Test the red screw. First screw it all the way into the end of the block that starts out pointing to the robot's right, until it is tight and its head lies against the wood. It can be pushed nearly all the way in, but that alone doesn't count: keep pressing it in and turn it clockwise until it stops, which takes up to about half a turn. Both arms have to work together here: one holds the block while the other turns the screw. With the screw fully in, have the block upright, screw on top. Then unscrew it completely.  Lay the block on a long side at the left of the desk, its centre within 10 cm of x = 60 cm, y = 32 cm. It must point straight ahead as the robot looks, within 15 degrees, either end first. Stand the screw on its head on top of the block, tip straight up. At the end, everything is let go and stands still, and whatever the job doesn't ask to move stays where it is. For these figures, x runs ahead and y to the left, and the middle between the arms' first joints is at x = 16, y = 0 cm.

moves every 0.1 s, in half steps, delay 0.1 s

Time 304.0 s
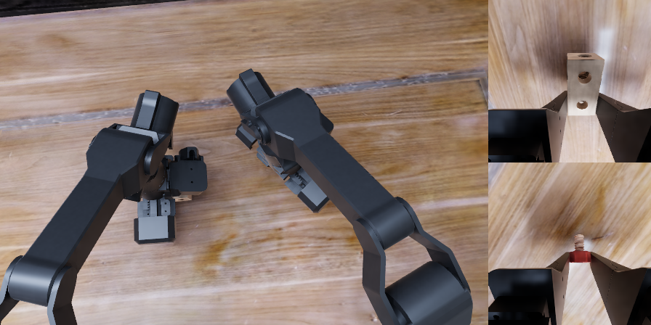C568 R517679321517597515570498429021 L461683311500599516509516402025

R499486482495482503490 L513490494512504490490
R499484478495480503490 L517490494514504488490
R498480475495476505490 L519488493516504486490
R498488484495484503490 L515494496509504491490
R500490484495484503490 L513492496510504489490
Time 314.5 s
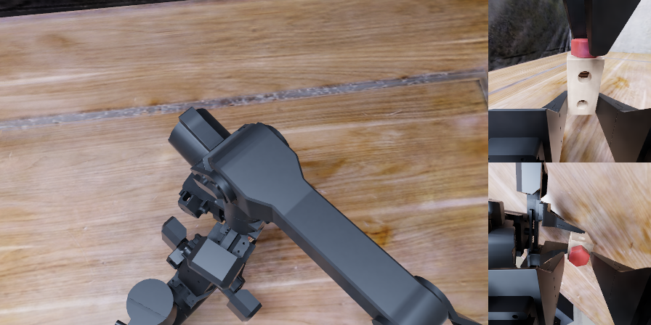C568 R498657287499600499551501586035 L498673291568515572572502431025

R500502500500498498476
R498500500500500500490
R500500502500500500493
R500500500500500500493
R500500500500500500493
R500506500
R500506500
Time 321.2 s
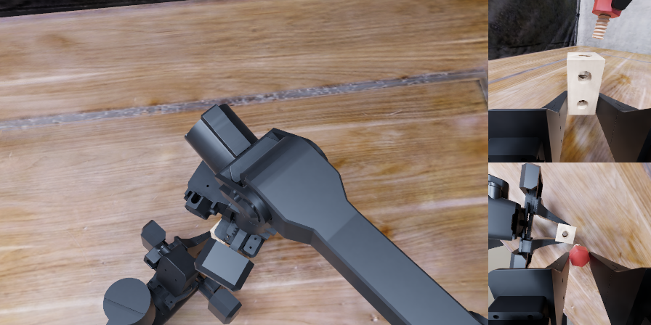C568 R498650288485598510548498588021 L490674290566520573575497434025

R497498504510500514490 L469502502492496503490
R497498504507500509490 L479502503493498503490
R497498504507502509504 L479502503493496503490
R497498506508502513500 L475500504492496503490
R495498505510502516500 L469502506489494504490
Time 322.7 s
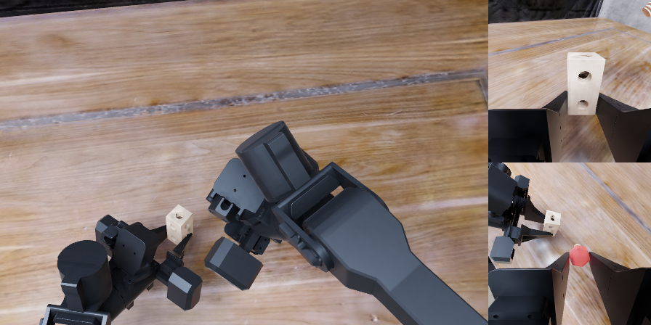C568 R495649293457585530551496586020 L471676292553548570584486447025

R491498507508500513500 L475502506483492506490
R489498506510500516500 L468504509479490507490
R493498505507500509490 L479504505485494506490
R493498505507502509490 L479502505487494506490
R489496504508502513490 L475502506483492506490
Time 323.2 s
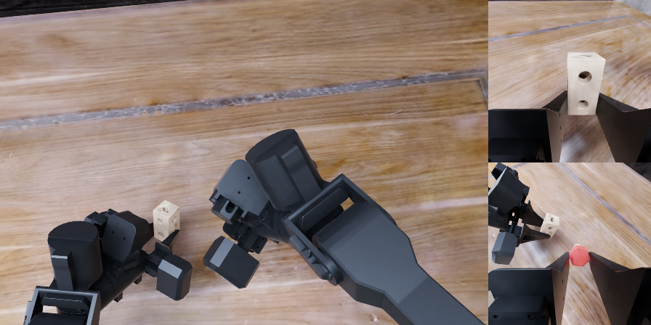C568 R494648294449578536552495585021 L466677293546560566587483454025

R489498506508500515504 L471502508481490507490
R491498505506500511500 L479502505487492506490
R491500505507500509500 L477504505485494506490
R487500504508500511490 L475504506481492505490
R485500504508502515490 L471504508479490507490
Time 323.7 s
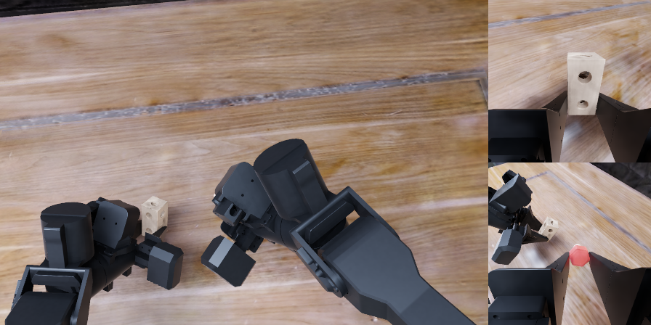C568 R491648296442570541554495584021 L460678294539571559591482462025

R490498502506500511490 L479502505487492506490
R490498502506500511504 L479502505487494506490
R486498502508500511500 L473504506483492506490
R483500504508502513500 L468504509479490507490
R488500502506502511490 L479504505485492506490
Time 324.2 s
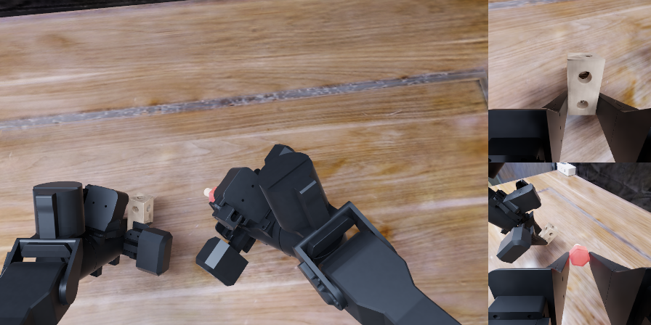C568 R488648297435560546555495584021 L453678296530581550594482472025

R490500502506500511490 L479502505485494506490
R488500502508500511490 L475504506483492506490
R486500502508502513504 L469504507479490507490
R488502500504500511500 L479504505485492504490
R488502500506500511500 L479504505485494504490
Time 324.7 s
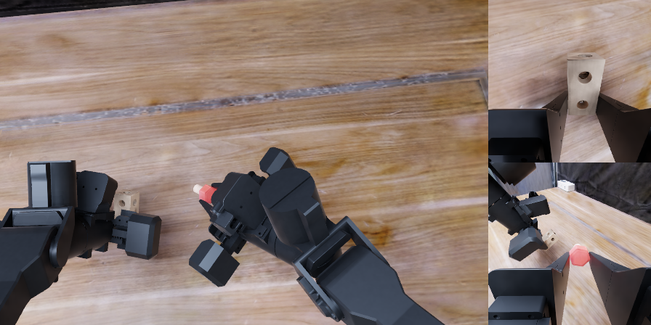C568 R485648297430550551556495583020 L447679297523590538597483481025

R486500502508502511500 L475506506483492506490
R484502502508502513490 L469504507480490509490
R490502501504500511490 L479504505485492506490
R490502501506500511490 L479504505485494504490
R486500500508500513504 L477506507483492506490
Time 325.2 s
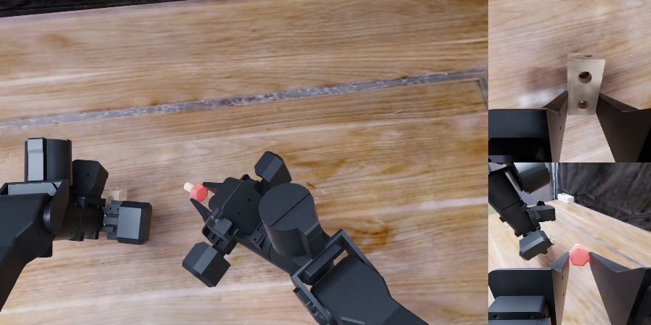C568 R482648298426539554557496582020 L442681298517595526598486489025

R484502500508502513500 L469506507480490509490
R490502501507502509500 L477504505485492506490
R490504501507502509490 L479504503485494504490
R486502498508500513490 L477506505483492506490
R484502498508500515490 L471508506478490509490
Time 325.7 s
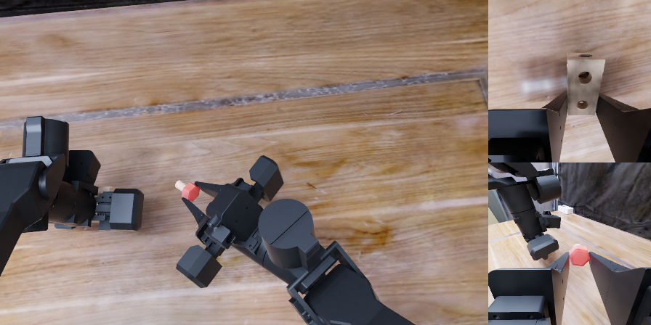C568 R478649298423528557558496581021 L437682300511599513599489497025

R490500499507500509504 L479506505485492506490
R488502498507500509500 L479506505487492504490
R486504498506500511500 L477508505483492506490
R484502498508502515490 L473510506479490507490
R490500501506502511490 L481506503485494506490
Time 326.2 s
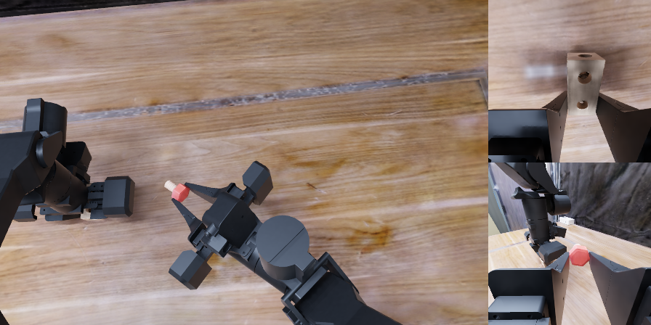C568 R475649298421515559559497581021 L431684301505600498600495505025

R488502500508502513490 L482510501483492506490
R482504499512502518504 L477514503479490507490
R484504496508500513500 L484512502483492508490
R484500498510500516500 L494510501493496503490
R480502497511502520490 L498510502
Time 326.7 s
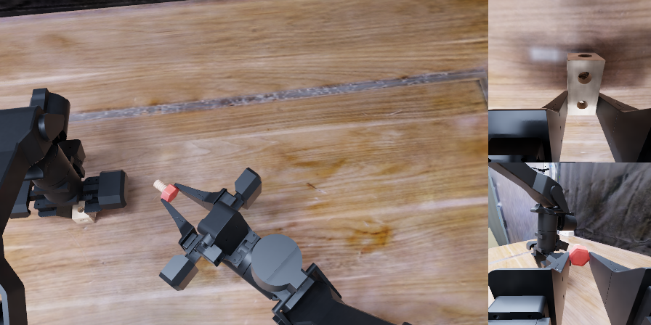C568 R471650298421501561561497579021 L427687301500599483599502512025

R476502496513502522490 L498508500
R476500496513502520490 L500506500
R478502497508500513504 L500504500500500502521
R478500497 L500502500500500500521
R486500498 L500502500500500500520
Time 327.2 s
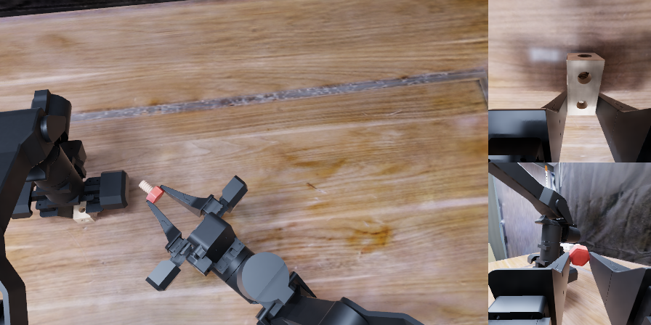C568 R465650297422484561562499579020 L427689302500599483599502512035

R490502499498500500490
R490500499 L500498500
R492500499 L500490500
R496500499500500500504 L500486500
R498500500 L498484502
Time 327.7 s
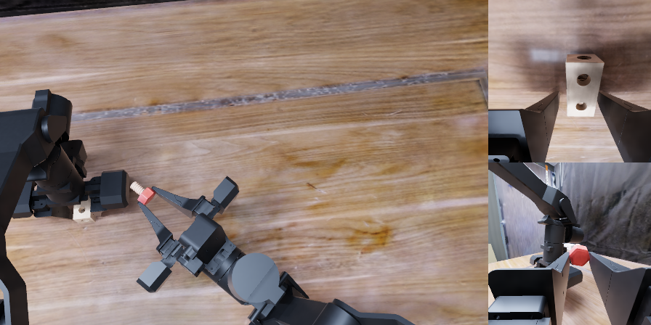C568 R463650297422484561562499579020 L427688302500599484599502512046

L500486500
R498500500500500500490 L500486500
L500488500
L500488500
R500502500500500500504 L500490500
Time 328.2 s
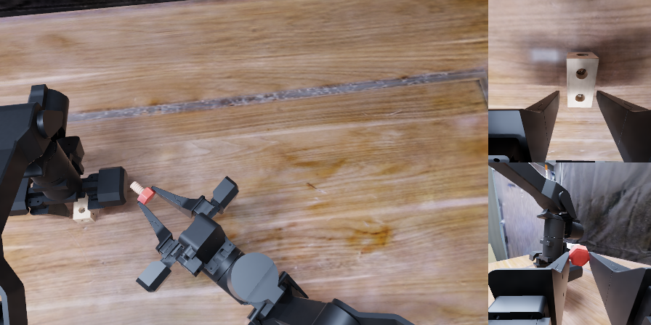C568 R463651297422484561562500579020 L427685302500599484599502512046

L500490500
L500490500
R500500500500500500490 L498490500
L500490500
R498500500 L500488500
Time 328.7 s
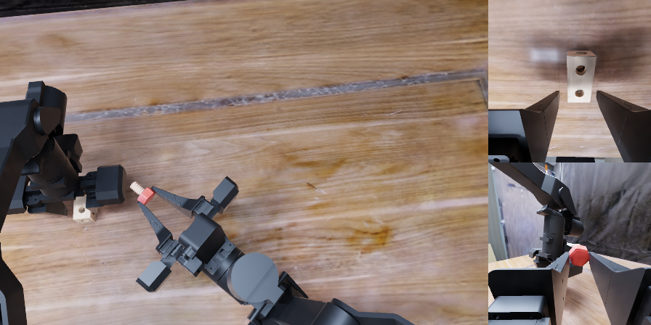C568 R463651297422484561562500579021 L427683302500599484599502512046

R498500500500500500504 L500488500
L500490500
L498492500
R500500500500500500490 L498494500
hold
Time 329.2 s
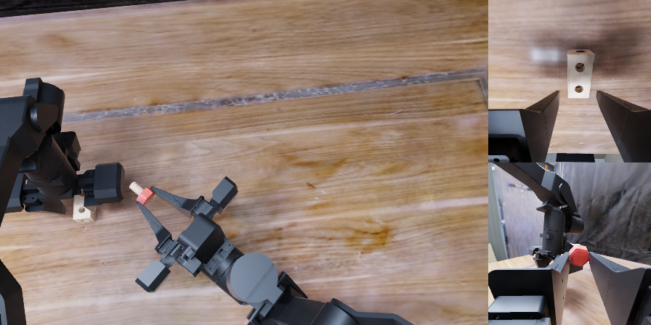C568 R463651297422484561562500579021 L427681302500599484599502512046

hold
R500500500500500500504
hold
L504496501500498500500
R500500500500500500490 L516484504505490497500
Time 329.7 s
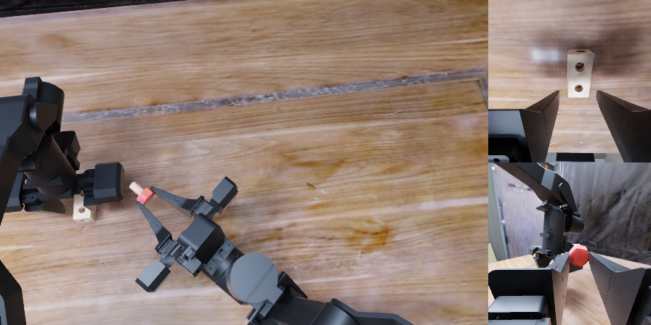C568 R463651297422484561562500579021 L427680302500599484599502512046

L529466508509478495500
L543450510513468492500
R500500500500500500504 L557438510514460488500
L563430509514456486500
L566424506513454482500
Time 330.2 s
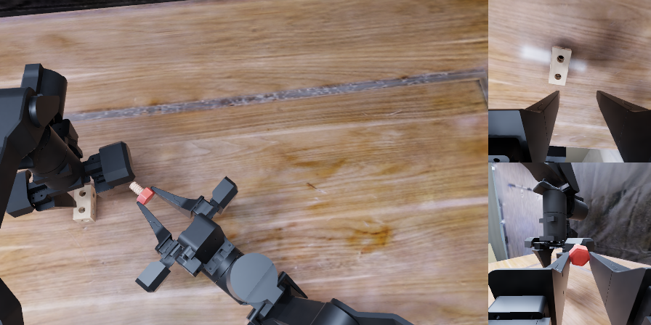C568 R463651297422484561562500579020 L436670304508599493593495536046

R500500500500500500490 L567422500509454479500
L565424496507456479500
R500500500500500500504 L558430490505462481500
L550438489505468482500
L538454491502476486500
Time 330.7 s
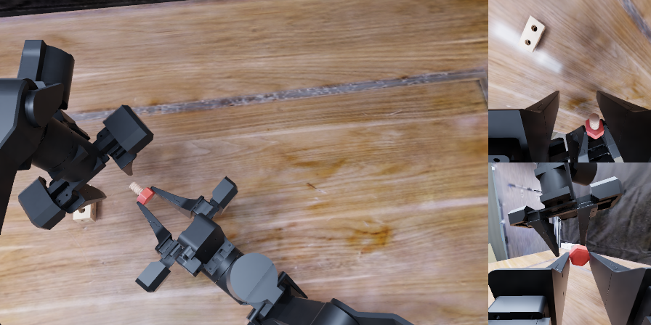C568 R463651297422484561562500579021 L452651303523597506572479566046

R500500500500500500490 L523472493501484490500
L508490497501494496500
hold
R500500500500500500504
hold
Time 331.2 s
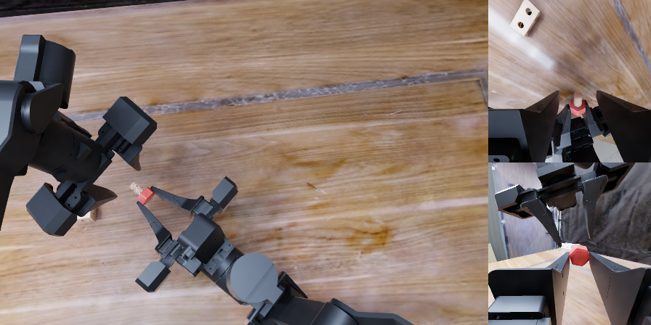C568 R463651297422484561562500579020 L456646303528596509564475573046

hold
R500500500500500500490
L508508497498498498481
L517516492498498498481
R500500500500500500504 L515516492498498498495
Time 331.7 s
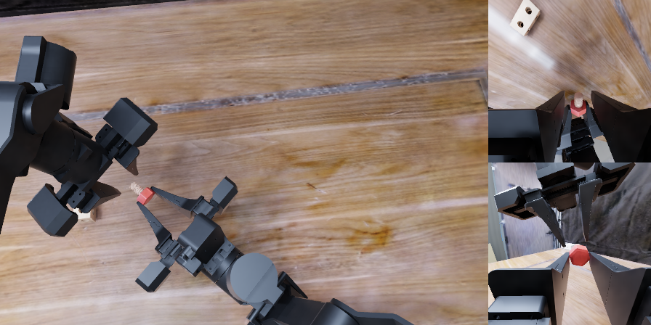C568 R463651297422484561562500579020 L457647302528596509564475573027

L513514494498498498506
L511512494
R500500500500500500490 L507508497498498498472
L502504498500498500472
R500500498500500500504 L500500500500498500487
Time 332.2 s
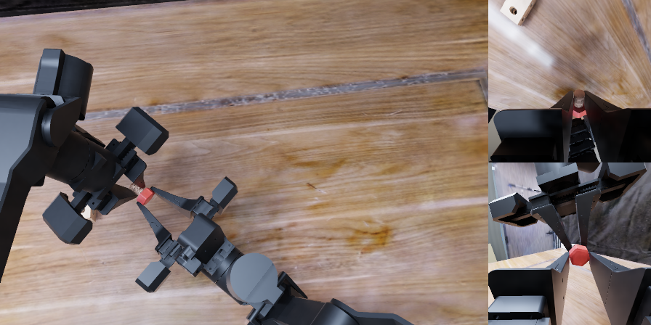C568 R463651297422484561562500579020 L460650301529595508562475574011

L500500500500500500491
L500498502500500500491
R500500500500500500490 L500500500500500500491
R500502500500500500515
R500500500500500500515
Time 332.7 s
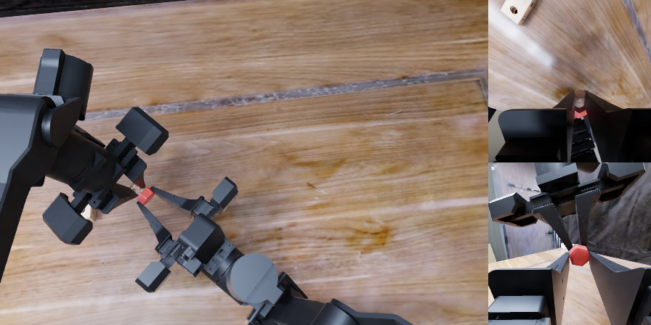C568 R463651297422484561562500579022 L460650301529595508562475574009

R500500500500500500512
hold
hold
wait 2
R509502493500500500508 L495498503
R518504487500500500508 L491498507
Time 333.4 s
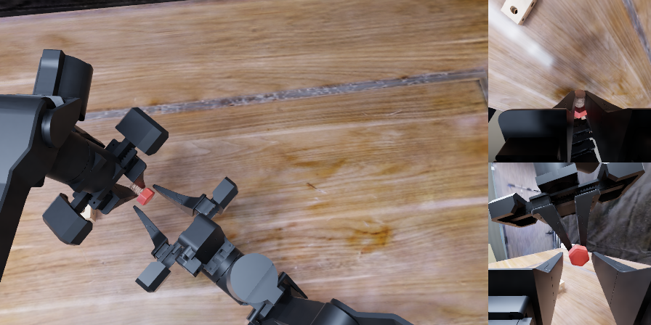C568 R463651297422484561562500579038 L460650301529595508562475574009

R516504486 L493498507
R514502488499500496500 L487502508509502507491
R518504487495500493500 L478504511520504517491
R520502485493500493500 L472508510523506522491
R521500483493500493500 L472512510521506521491
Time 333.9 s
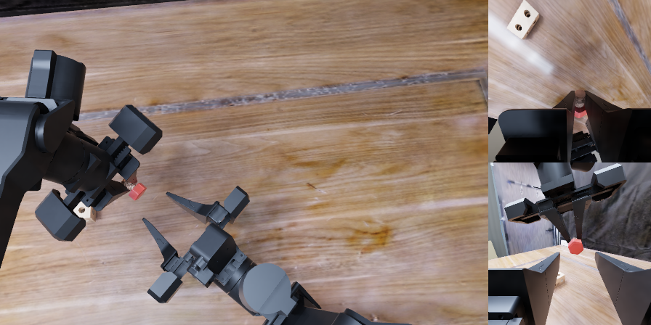C568 R467652293422488561562499579044 L456651303522596516565473571009

R518498487495500493500 L477510507518506517491
R518498487495500493500 L477512507520504517491
R518498485495500493500 L475514506520504517491
R518498487495500493500 L477514507518504517491
R518496487495500493500 L477514505517506519491
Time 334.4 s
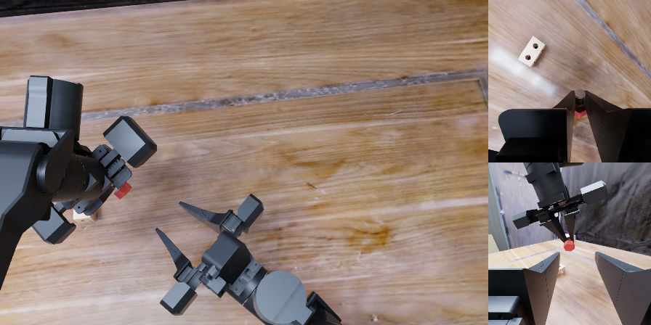C568 R472651289422496562562499578044 L450654305509595531572472563009

R518494487495500493500 L475514502519506519491
R516494486495500493500 L477514503520504517491
R514494488495500495500 L477514505520504517491
R514494488495500495500 L475516504519504519491
R514494490497500495500 L477516503517506519491
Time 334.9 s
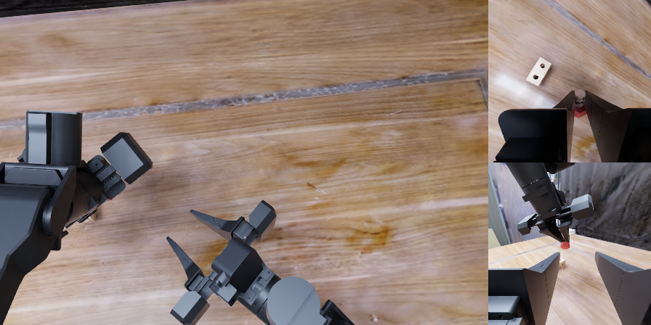C568 R477650286422503562562499579044 L444658305497588547579474556009

R507496495 L477516503518506517491
L477516503520506517491
L479516503518504517491
L479516503519504519491
L479516503519504519491
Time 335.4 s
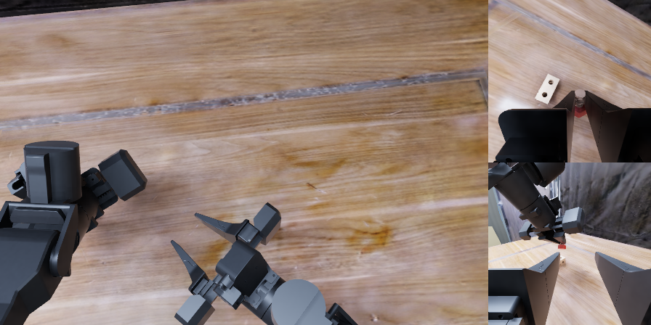C568 R478649285422505562562499579044 L438663306487578561585478548009

L480516501517504519491
L478516501518504517491
L480516501520506517491
L482518501518506517491
L490508502511502510491
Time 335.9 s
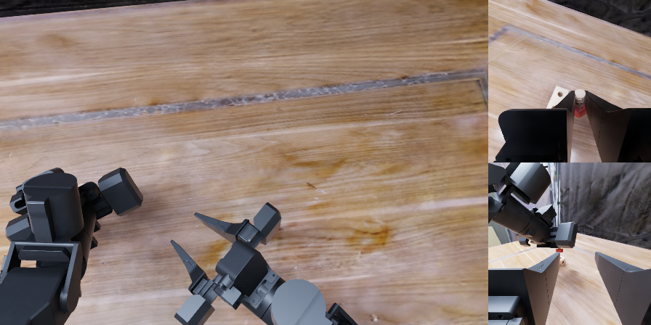C568 R478649285422505562562499579044 L433667307479565573590483540009

L490510501509502509491
L488512500510502512491
L486516500512504514491
L490512501512504512491
L492510501509502507491
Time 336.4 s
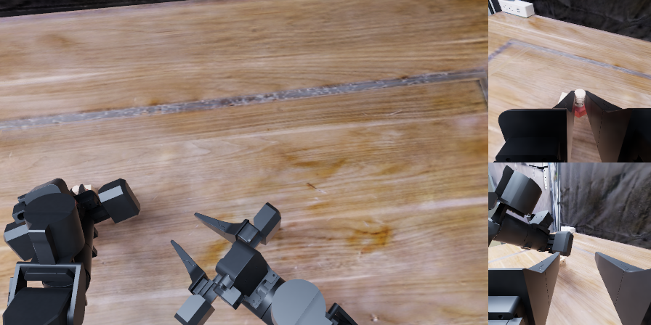C568 R478649285422505562562499579044 L430670307475555580592488537009

L494510499507502507491
L494510499507502507491
L492510499509502509491
L494508501507502507491
L494508499507502507491
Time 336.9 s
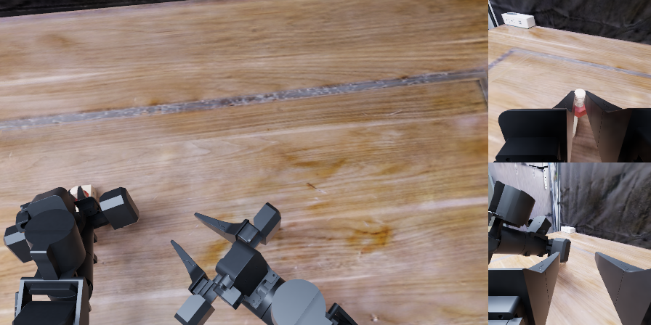C568 R478649285422505562562499579044 L428672307474547584594492534009

L496508499505502507491
L496510499505502507491
L496508501505502505491
L496508499505502505491
L498506500507502507491
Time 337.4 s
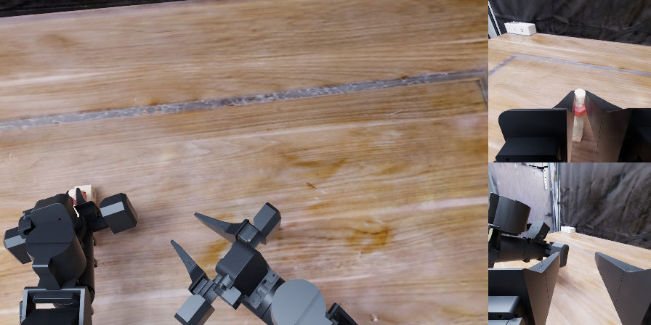C568 R478649285422505562562499579044 L427674307472541587594495533009

L498510498507502507491
L498510500507502507491
L498510500507502507491
L498508500507502507491
L498506500505502507491
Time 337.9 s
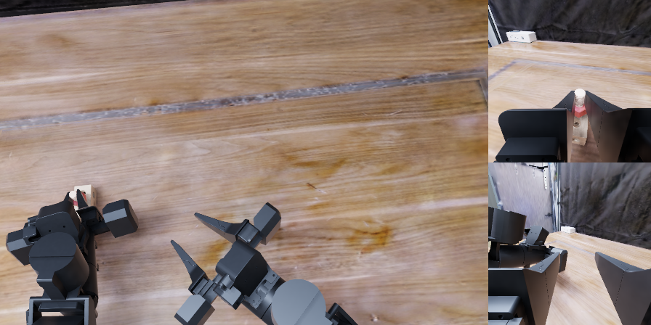C568 R478649285422505562562499579044 L426676308472533590595498530009

hold
hold
hold
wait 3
L502506500
L500512500
